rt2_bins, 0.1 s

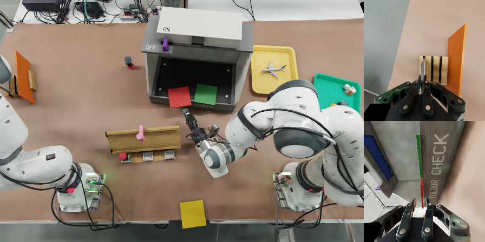R 309 8 90, 88 47 0, 0 -1 -100, 31. L 509 1015 123, 3 9 -100, 33 -94 -7, 7. Camera -88 16 1042, 35 1 -94, 0 -100 -1

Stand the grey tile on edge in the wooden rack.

0 128 128 128 128 128 128 162 128 129 126 127 128 128 255
